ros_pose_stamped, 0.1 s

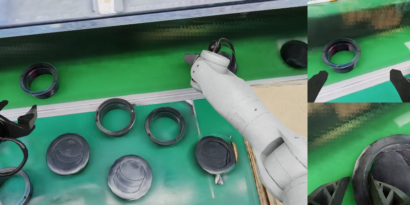R 642 -258 17, 63 -21 -75, -47 -87 -15, 29. L 462 296 186, 78 -22 -59, -29 -96 -3, 82. Camera 102 -4 841, 44 -6 -90, -14 -99 0
right_pose: {position: {x: 0.6420, y: -0.2578, z: 0.0168}, orientation: {x: 0.901, y: -0.253, z: 0.353, w: 0.015}}
right_gripper: {position: 0.0292}
left_pose: {position: {x: 0.4621, y: 0.2956, z: 0.1861}, orientation: {x: 0.881, y: -0.136, z: 0.451, w: 0.055}}
left_gripper: {position: 0.0822}

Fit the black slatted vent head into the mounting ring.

right_pose: {position: {x: 0.6422, y: -0.2569, z: 0.0168}, orientation: {x: 0.901, y: -0.250, z: 0.353, w: 0.010}}
right_gripper: {position: 0.0000}
